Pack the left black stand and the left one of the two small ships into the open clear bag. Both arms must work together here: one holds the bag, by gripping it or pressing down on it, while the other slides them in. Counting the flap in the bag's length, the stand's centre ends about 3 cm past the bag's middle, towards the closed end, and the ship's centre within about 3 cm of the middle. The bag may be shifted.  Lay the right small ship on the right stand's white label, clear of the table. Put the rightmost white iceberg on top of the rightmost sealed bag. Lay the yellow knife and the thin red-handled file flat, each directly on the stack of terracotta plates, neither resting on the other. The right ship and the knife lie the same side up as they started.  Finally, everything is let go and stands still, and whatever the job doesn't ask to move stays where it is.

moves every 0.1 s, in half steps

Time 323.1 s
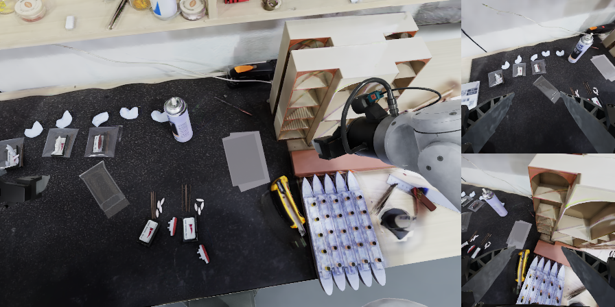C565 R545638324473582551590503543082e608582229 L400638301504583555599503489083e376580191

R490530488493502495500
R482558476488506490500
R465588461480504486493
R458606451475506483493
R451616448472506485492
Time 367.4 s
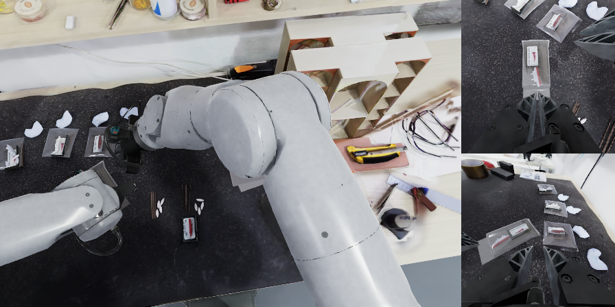C565 R422680332431572504493487599017e506577294 L424687302477593528579501562003e376597245

R622476499500520492515 L457454563500508498500e492468486
R622478491498520487510 L440464588500510498500e497472493
R624480479493520482514 L424470599500510498500
R626480469490520480510 L424474601501512496500
R627480463490522478515 L438478602500512498511
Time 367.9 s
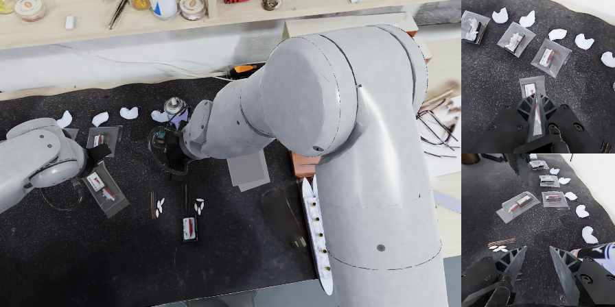C565 R453677327443581512509492599040e520558292 L410679322484595528586499551003e375592244

R627482455488520475510 L454484601498512498511
R626484451487518473514 L495498599498514498528
R624486448487518473510 L524510596498514498523
R604490457488516477506e534460472 L560524591496516497534
R584496463491514482500e528472479 L571530589496514497524
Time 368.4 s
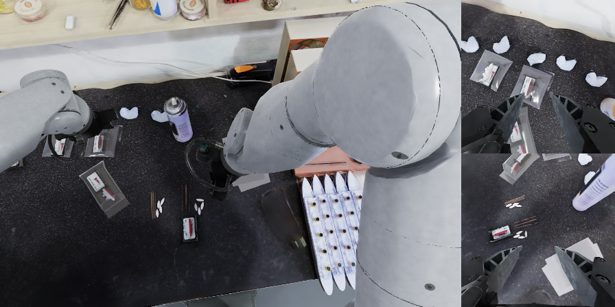C565 R487675313468594509526500597058e528544283 L413681348491596527592498538052e387593263

R542496482496508491500 L579532586496516497523
R513496496 L576532584496516497512
R500498502 L574528573498516498506e586538561
L571524563498514498500e588536550
L569518544499510496500
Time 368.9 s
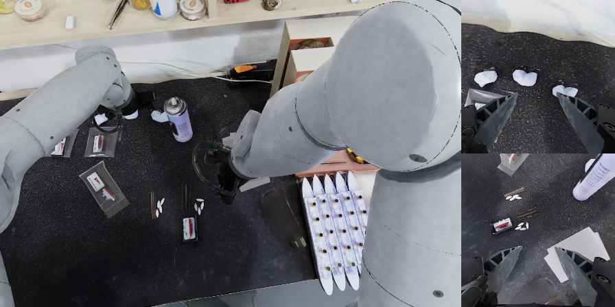C565 R491675311471595508528501596059e530542282 L432688366498597526597496525069e408600279

L563510532498506498500
L549506520
L542504512
L519502506
L506500503
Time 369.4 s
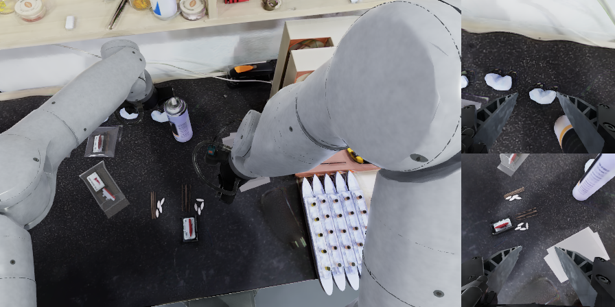C565 R491675311470595508528501596059e530542282 L442689370499597525597495523069e419603283

hold
hold
hold
L506506501
L512510502
L512518502500498502500
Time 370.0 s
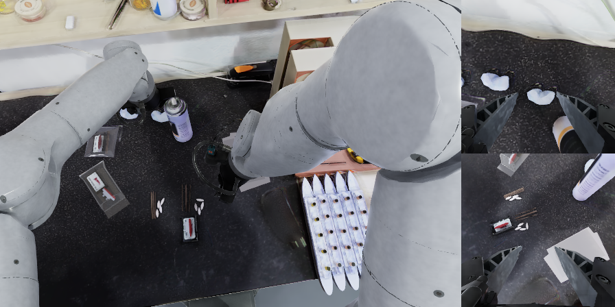C565 R491675311470595508528500596059e530542282 L443690370499597525597495523069e420604284

L506526503
L502524500
L498518498
L496508499
L496504499
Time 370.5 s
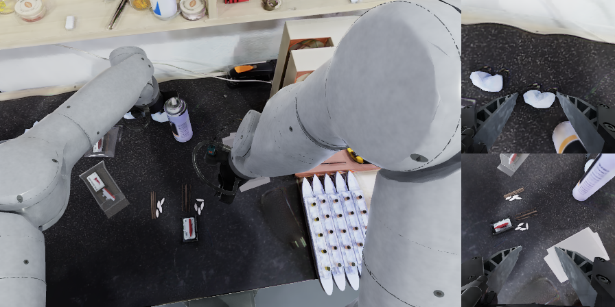C565 R491675311470595508528500596059e530542282 L444694370498597525597496524069e422606284

L496502501502500500478
L496502501502500500478
L496502499500500500489
L496500499500500500494
L496500499500500500494
L496500499500500502494
L498500500500500502504
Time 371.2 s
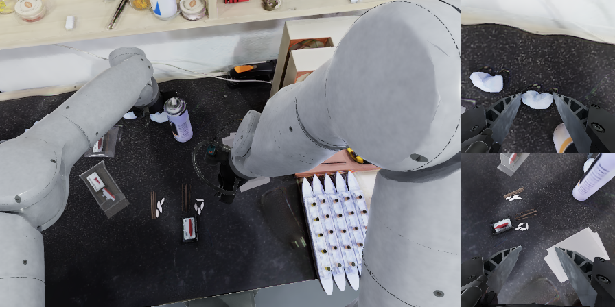C565 R491675311470595508528500596059e530542282 L444694371498597525597496524054e422606284

hold
L500490500
L500478500
L504470503
L505466505
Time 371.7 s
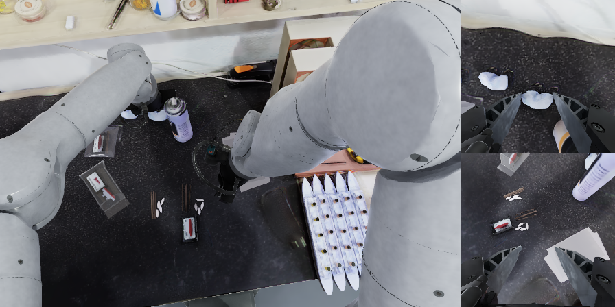C565 R491675311470595508528500596059e530542282 L443691370497597525597497524054e421604284

L506478503
L506488503
L504496501
L504494503
L506494503
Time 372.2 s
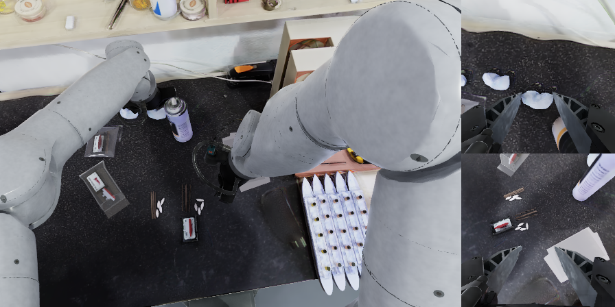C565 R491675311470595508528500596059e530542282 L443689370497597525597496524054e420603284

L504496503
hold
hold
L484498497
L467498494
L436494482
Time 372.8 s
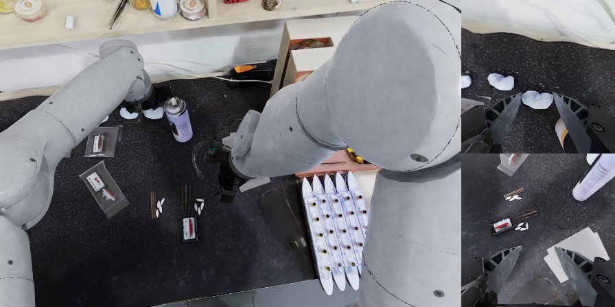C565 R491675311470595508528500596059e530542282 L440688369498597525597496524054e415602282

L422490471
L403488455
L397488442
L390494438
L394500439
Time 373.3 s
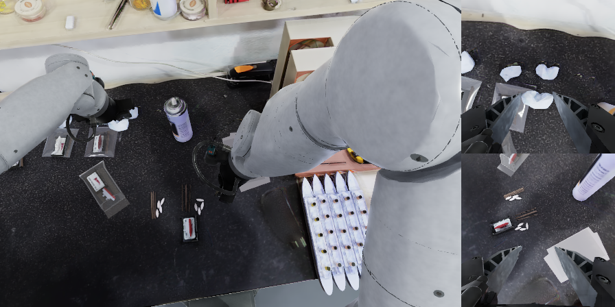C565 R491675311470595508528500596059e530542282 L419686359498597526597496524054e396598272

L416510451
L440518464
L471518480
L488520488
L497514495
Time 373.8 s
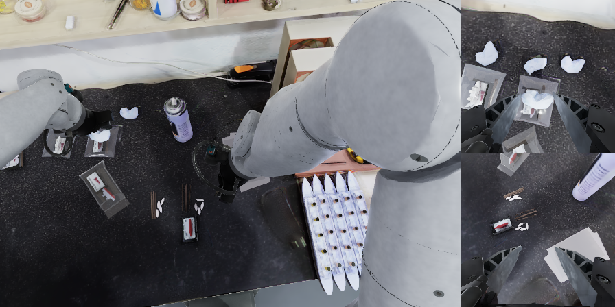C565 R491675311470595508528500596059e530542282 L406689352498597526597496524054e388598265

L496510497
L498506498500500500514
L499504496500500500514
L497504495498500500509
L496504497
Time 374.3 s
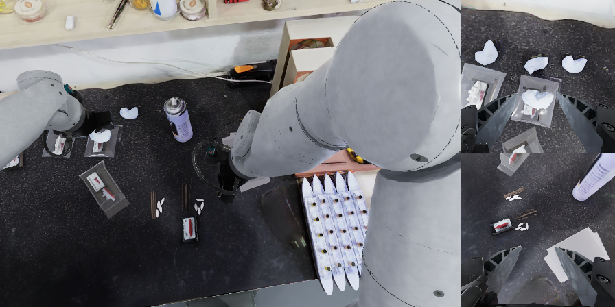C565 R491675311470595508528500596059e530542282 L405689352498597526597496524067e388598265

L498504498
L503502496
hold
hold
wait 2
L498486500
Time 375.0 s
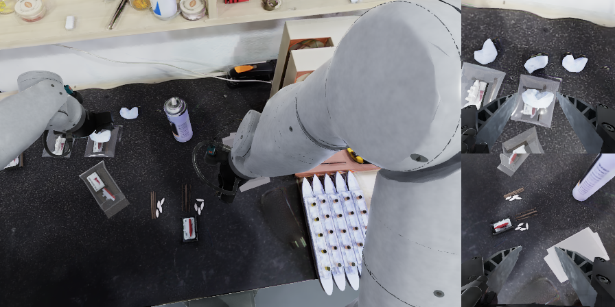C565 R491675312470595508528500596059e530542282 L406689351498597525597496524067e388598264

L498470498
L499452484
L498442469
L493438450
L492438435
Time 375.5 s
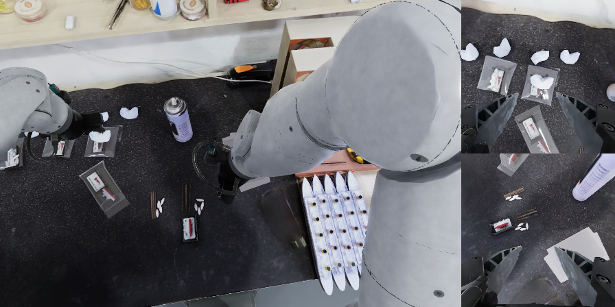C565 R491675312470595508528500596059e530542282 L404678342498597524597496524067e382593256

L491446439
L494454448
L497474471
L499490494
hold
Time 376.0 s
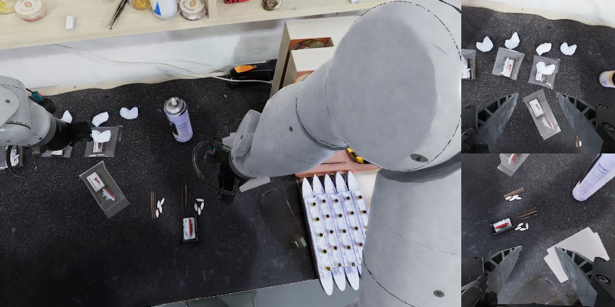C565 R491675312470595508528500596059e530542282 L403671333498597525597495524067e376590247

hold
hold
hold
hold
hold
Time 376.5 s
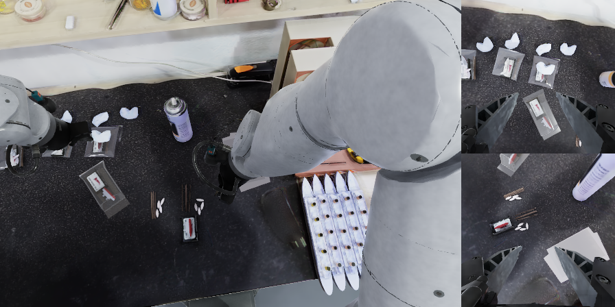C565 R491675312470595508528500596059e530542282 L403671333498597525597495524067e376590246

hold
hold
hold
hold
hold
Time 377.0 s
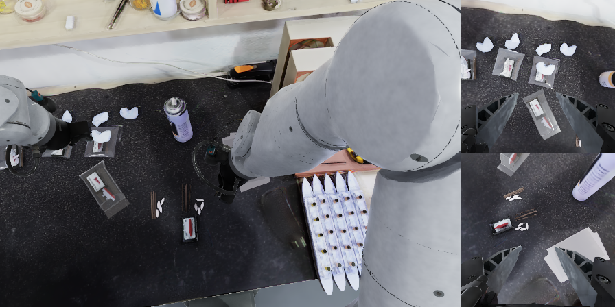C565 R491675312470595508528500596059e530542282 L403671333498597525597495524067e376590246

done
